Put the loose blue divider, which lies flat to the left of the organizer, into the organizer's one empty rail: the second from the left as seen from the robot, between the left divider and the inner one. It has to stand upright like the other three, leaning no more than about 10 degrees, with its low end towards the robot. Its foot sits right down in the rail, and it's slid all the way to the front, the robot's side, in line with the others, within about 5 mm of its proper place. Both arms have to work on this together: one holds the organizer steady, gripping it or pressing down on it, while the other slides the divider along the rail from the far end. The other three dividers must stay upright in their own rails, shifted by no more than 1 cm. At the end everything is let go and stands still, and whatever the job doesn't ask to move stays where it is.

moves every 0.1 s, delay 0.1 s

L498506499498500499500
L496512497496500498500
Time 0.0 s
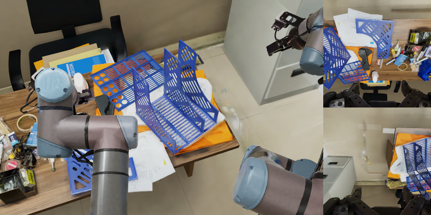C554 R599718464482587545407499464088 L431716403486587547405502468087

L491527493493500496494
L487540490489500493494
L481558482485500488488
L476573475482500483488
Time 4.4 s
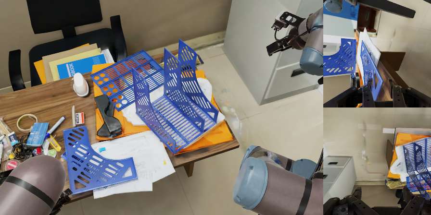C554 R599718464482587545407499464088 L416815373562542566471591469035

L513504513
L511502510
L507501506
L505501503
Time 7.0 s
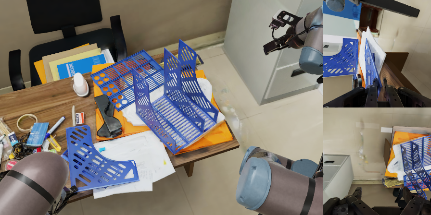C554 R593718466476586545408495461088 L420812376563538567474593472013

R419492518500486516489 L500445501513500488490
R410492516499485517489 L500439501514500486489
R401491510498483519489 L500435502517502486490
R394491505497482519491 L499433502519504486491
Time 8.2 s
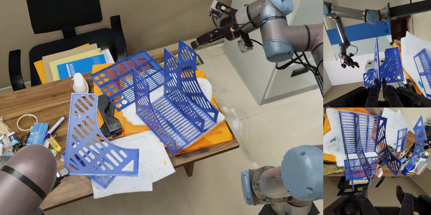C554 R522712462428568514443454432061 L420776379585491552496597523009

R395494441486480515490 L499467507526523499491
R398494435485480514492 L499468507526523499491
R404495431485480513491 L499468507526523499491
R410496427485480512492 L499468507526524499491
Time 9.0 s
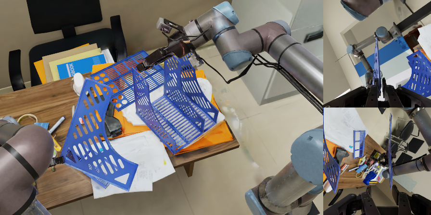C554 R478710431417550475477429433045 L420761382597477510513579559009

R475499473495493503500 L500489503509508500491
R486499484497496502500 L500494502505505500491
R492499491 L500497501503503500491
R496499496
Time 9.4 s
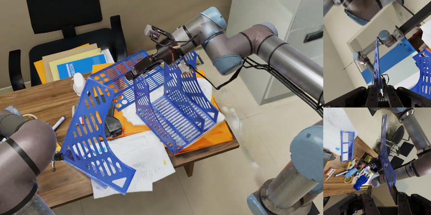C554 R473710425418547469482426435044 L420758383597477502517575564009

R498499498
hold
hold
hold
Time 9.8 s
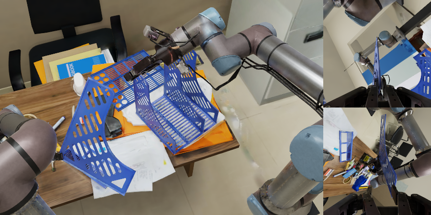C554 R472710424417547468483426435044 L420758383597476500518574565009

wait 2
R498500495501501499500
R496499489502502499500
R492498479505504498495
R489497469507506497495
R485496462509507497491
R481497459510508497491
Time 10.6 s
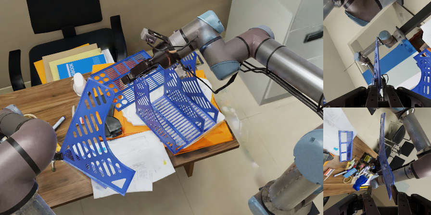C554 R470710419418550473479429433041 L420758383597476500518574565009

R476503464508507498488
R471509471506505499490
R471513480504503500490
R471516486502502500492
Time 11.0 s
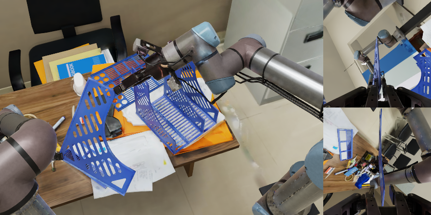C554 R464710411417552481475434429031 L420758383597476501518574565009

R477515491
R482512494
R488508497
R493505499
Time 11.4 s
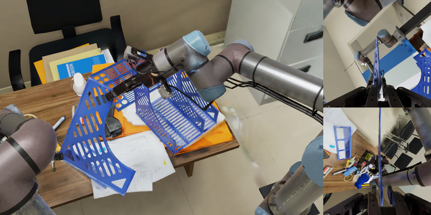C554 R458714408417552482474434429027 L420758383597476501518574565009

R496503500500500499473
R498502500500500499473
R499501500500500500473
hold
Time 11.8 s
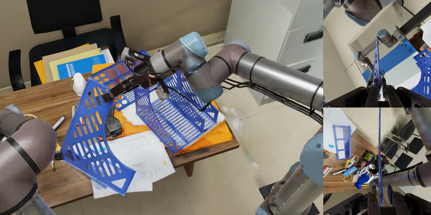C554 R457714408417553482474434429015 L420758383597476501518574565009

R501501500500500500485
hold
hold
hold
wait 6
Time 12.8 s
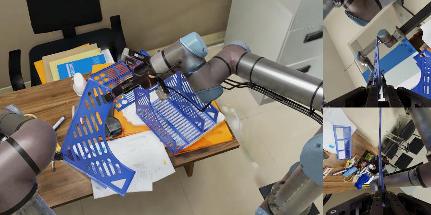C554 R458714408417553482474434429004 L420758383597476501518574565009

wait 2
L500500500500500500521
L500500500500500500521
L500500500500500500521
L500500500500500500521
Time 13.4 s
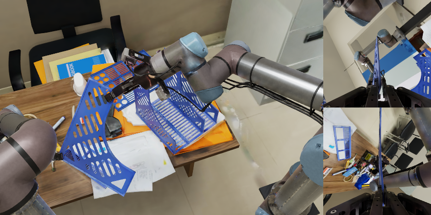C554 R458714408417553482474434429004 L420758383597476501518574565011

L500500500500500500520
hold
hold
hold
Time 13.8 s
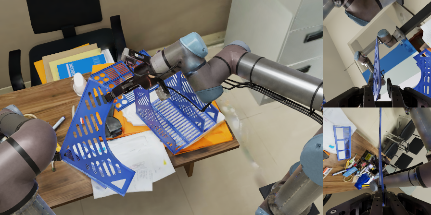C554 R458714408417553482474434429004 L420758383597476501518574565030

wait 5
L496501500
L492502500
L482504500501500501500
L473506501
R497501505501500499497 L474503500507502507500
R495501510 L477500500512503511500
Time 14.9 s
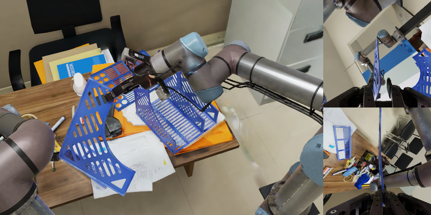C554 R458714408417553482474435429004 L415759383597477500517574565030

R488503523504501497497 L493492501522507520500
R483506533505501495497 L507486502531509527500
R474508552509501493497 L518480504537512532500
R467510566511501491497 L525477505541514534500
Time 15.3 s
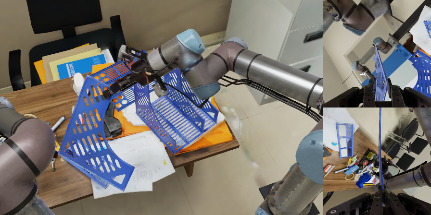C554 R454715414418555484472438427004 L414757383600496492509562578030

R462511576513501489497 L533480505542519533500
R460512582514501488497 L539483504543524532500
R457513587515501488497 L546494500541533528500
R456514591515502487497 L551504497539540526500
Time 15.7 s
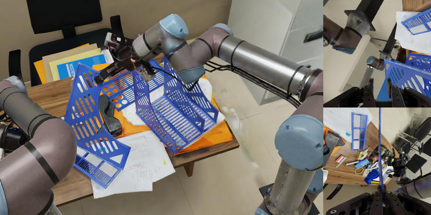C554 R445717432423564491467449421004 L422753384594528480510534593030

R456514591515502487497 L552514493536546523493
R456514590515502487497 L551522491534550521493
R456514590515501487497 L546527491532553519490
R456515591515501487497 L542530492531555518490
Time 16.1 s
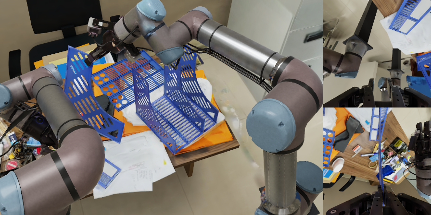C554 R434719454430572501461463416004 L435756382573554459542512590028

R463516588516502487497 L537531495530555517489
R470518586516503487497 L532531498530555516493
R485521582517505487497 L528530503530555515491
R497523579517507487497 L526529508531555515493
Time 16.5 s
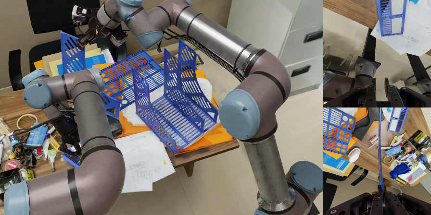C554 R425723475438577513456479413004 L444764381541575448578501563019

R515525572516510488497 L524527513530553514492
R529525566514512489497 L523525517529551513494
R540523557511513492497 L525524523528552512493
R546521550508514494497 L528524528528554512495
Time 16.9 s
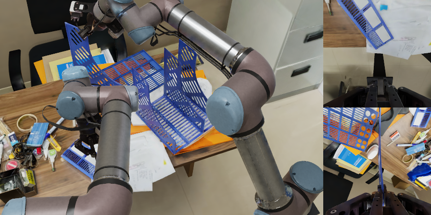C554 R428728492447580528448495415004 L450770384510590457597500523013

R551520544504515496497 L537524535526557512495
R554515540503516498497 L544524540525559513500
R552515536501516499497 L554522544524560513500
R550516534500516500497 L562520546524561514500
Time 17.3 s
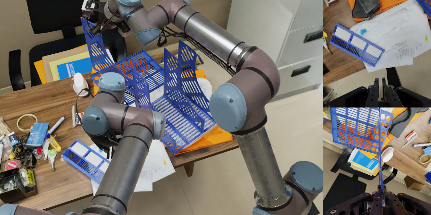C554 R440733503454581537437500422004 L459776393484597480597511477008

R545518530500515500497 L572516544525561513500
R541521528500515500497 L579513542525561512500
R533521523500513499497 L588508536526560511495
R527520519500511499497 L594504531526559510495
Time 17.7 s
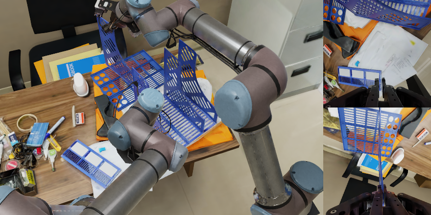C554 R451738510459581543428500430004 L476780404471595512571530436008

R519516514500509499497 L600500522527557508494
R514512510500507500497 L604496514528556507492
R509508506500504500497 L603495507527551505495
R506505504 L600496502526546504500
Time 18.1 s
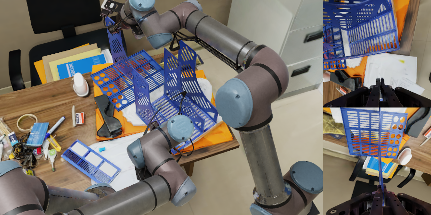C554 R455742513462581545423500436004 L499780410478586545533550420003

R504502502 L586505505521532502500
R502501501 L573515509517520502500
L551531518511506501500
L534544526507495501500
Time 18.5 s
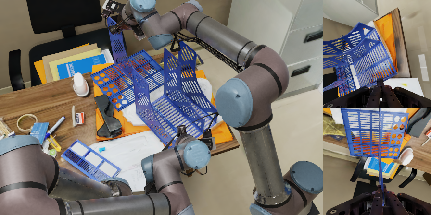C554 R456742514463581545423500436004 L520782412490577564511564424000

L516557533504488500500
L503565537502484500500
L493565536501485500500
L487562534500486500500
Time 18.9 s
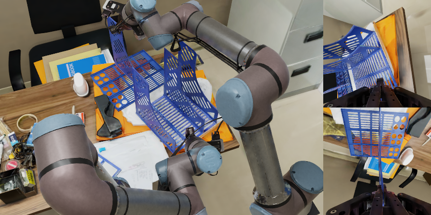C554 R456742514463581546423500436004 L524795419484575565518567428000

L485550527500490500500
L486539520500492500500
L490525513500495500500
L494515508
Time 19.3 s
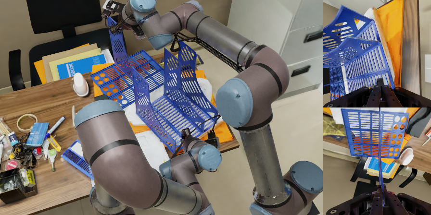C554 R456742514463581546423500436004 L520807425478574563524567429000

L497508504
L498504502
L499502501
hold
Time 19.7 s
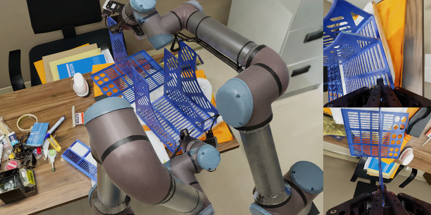C554 R456742514463581546423500436004 L519809426477574563525567430000

hold
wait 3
R501503497 L500502500
R502506494500500502497 L500505500
R503509492 L500508500
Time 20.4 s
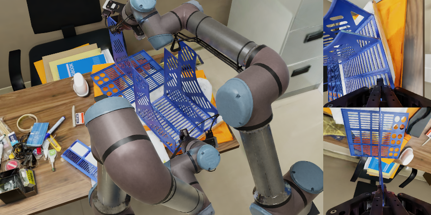C554 R456743514463581546423500436004 L519809427477574563525567430000

R504510490 L500510500
R504509492 L500511499
R504508493 L500511499
R503505495 L500509499
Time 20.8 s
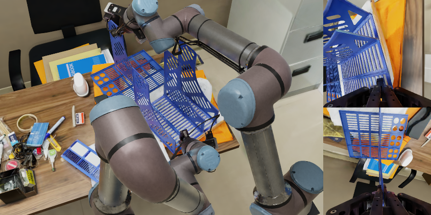C554 R457745512462580546423499436004 L519812427477574563525567430000

R502503497 L500507499
R501502498 L500505499
L500503499
L499502499
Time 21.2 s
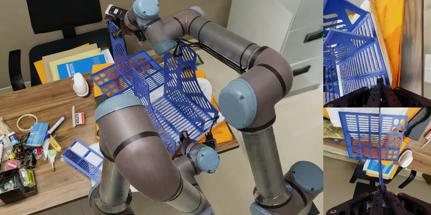C554 R457746511462580546423499436004 L520813427477574563525567430000

L499502499
hold
hold
hold
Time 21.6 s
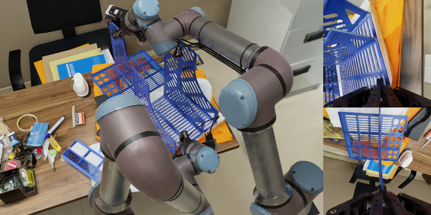C554 R457746511461580546423499436004 L520813427478574563525567430000

hold
R499501500
R499502500
R499502500 L499502499
R499502500 L499502499
R501502499 L499502499
R502502498 L499502499
R503503499
R504502499
R503500499
R502500498
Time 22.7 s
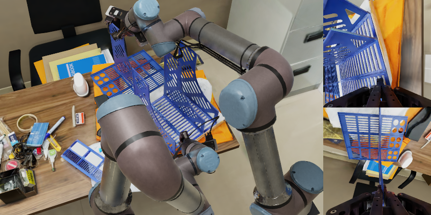C554 R457747510461580546423499436004 L520813427478574563525567430000

R500500498
R499500497
R500499498
R502499499
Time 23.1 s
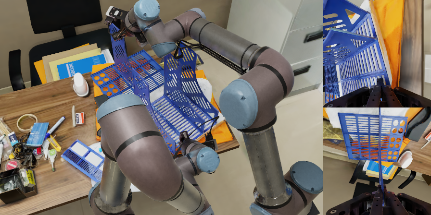C554 R457747510461580545423499436004 L520813427478574563525567430000

R504499500
R506500501
R504500500
R502500499
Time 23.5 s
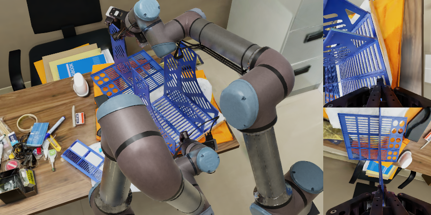C554 R458747510461580546423499436004 L520813427478574563525567430000

hold
R499500498
R499500497
R498500497
R500499498
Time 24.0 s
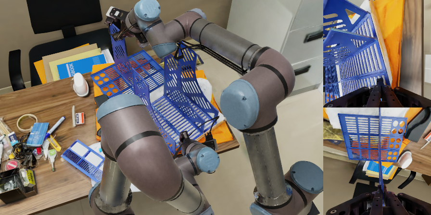C554 R458747509461580546423499436004 L520813427478574563525567430000

R501499499
R503499500
R503499501
R504499501
R504499502
R505499502
R504500502
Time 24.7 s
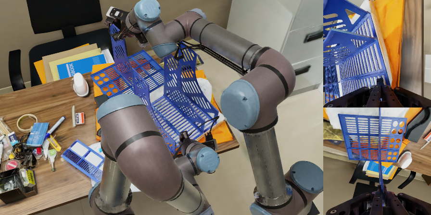C554 R458746509461580546423499436004 L520813427478574563525567430000

R503500501
R501500499
hold
hold
R500499498
R500499498
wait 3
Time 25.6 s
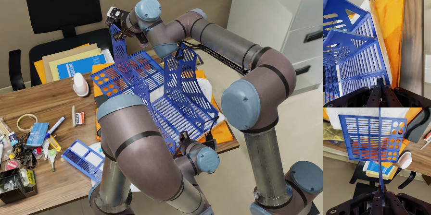C554 R459746509461580546423499436004 L520813427478574563525567430000

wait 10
R502500501
R503500502
R502500501
R501500499
R499500497
R498500496
R498500496
R499500497
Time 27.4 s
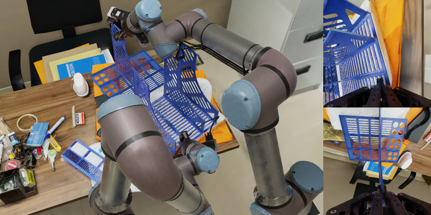C554 R459746509461580546423499436004 L520813427478574563525567430000

R500500499
R502500500
hold
R502499501
R503499501
R503499501
R503500501
